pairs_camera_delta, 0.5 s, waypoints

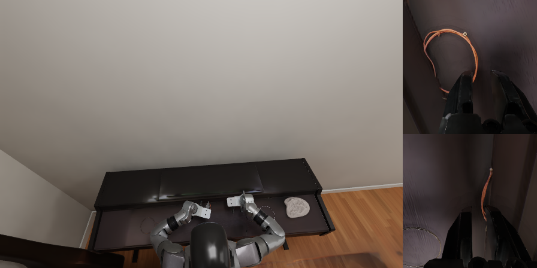R 229 411 1006, -3 45 89, -7 -89 44, 12. L -2 458 979, 36 52 77, -30 85 -43, 16. Camera 1072, -3 -68 -73

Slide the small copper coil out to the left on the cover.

R: position x=+2 y=-1 z=+13 rotation rx=+0.2 ry=+0.1 rz=+0.0 grip=-1 | L: position x=+3 y=+3 z=+10 rotation rx=+0.1 ry=+0.0 rz=+0.0 grip=-1
